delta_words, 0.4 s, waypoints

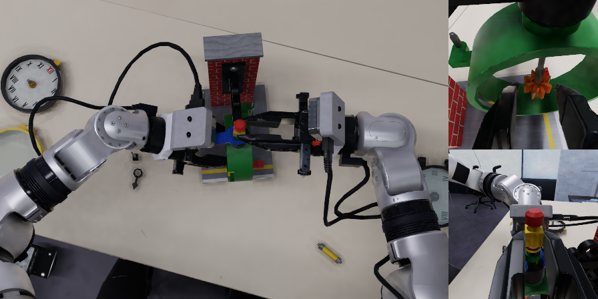R 28 649 160, -100 -1 5, 5 1 100, 15. L 8 760 161, 87 48 -5, -6 0 -100, 31. Camera 848, 0 98 20, 100 0 0

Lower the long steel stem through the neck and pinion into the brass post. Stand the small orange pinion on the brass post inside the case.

R down 6 tipaway 0 close 15 L left 17 up 2 near 3 tipright 1 open 1
